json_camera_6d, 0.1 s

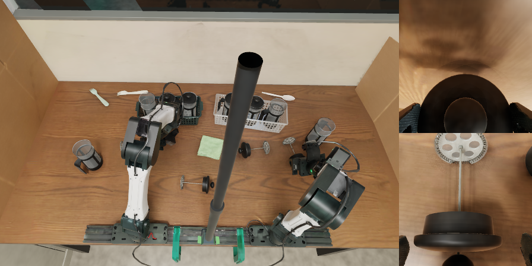R 428 115 1025, -11 -17 98, 98 -15 9, 90. L -226 42 1067, -62 44 65, 20 89 -41, 72. Camera 979, 1 -53 -85
{"right": {"position": [0.428, 0.115, 1.025], "rotation": [-0.132, -0.974, -0.185, 0.985, -0.150, 0.086], "gripper": 0.090}, "left": {"position": [-0.226, 0.042, 1.067], "rotation": [0.761, 0.121, 0.638, 0.202, 0.890, -0.410], "gripper": 0.072}}

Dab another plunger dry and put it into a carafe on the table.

{"right": {"position": [0.424, 0.124, 1.042], "rotation": [-0.112, -0.983, -0.144, 0.988, -0.126, 0.093], "gripper": 0.091}, "left": {"position": [-0.171, 0.004, 1.015], "rotation": [0.780, -0.287, 0.555, 0.395, 0.915, -0.081], "gripper": 0.031}}
